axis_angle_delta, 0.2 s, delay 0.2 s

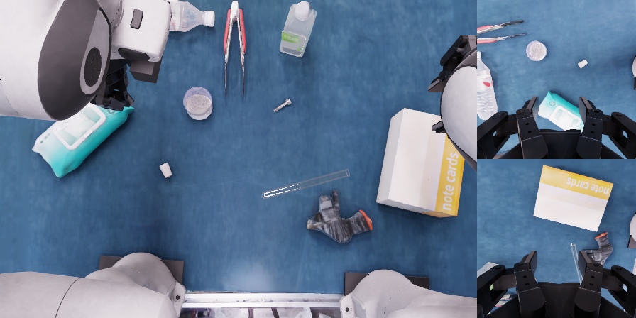R 328 -228 283, -1 2 -100, -100 -7 0, 52. L 335 236 284, -1 0 -100, -99 11 1, 52. Camera 120 59 846, 19 1 -98, 7 -100 0

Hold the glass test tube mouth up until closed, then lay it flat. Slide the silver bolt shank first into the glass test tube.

right position: -4.1 7.5 -12.3; rotation: 0.71 0.39 0.59 20.4; gripper: 4.0
left position: 3.1 -9.8 -7.8; rotation: -0.02 0.01 -1.00 44.7; gripper: 3.4
